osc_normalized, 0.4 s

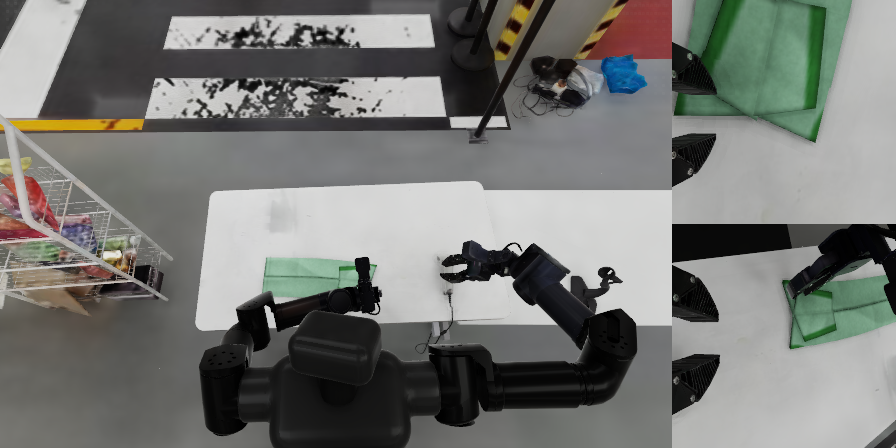R 352 -371 223, 18 55 -82, 96 -29 1, 29. L 322 -127 50, 25 -16 -96, 3 -98 18, 35. Camera 7 -4 1405, 41 0 -91, -4 -100 -1

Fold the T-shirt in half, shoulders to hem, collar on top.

[0.002, 0.000, -0.001, 0.000, 0.000, 0.000, 0.40, -0.014, -0.001, -0.064, -0.001, 0.001, 0.010, 0.51]
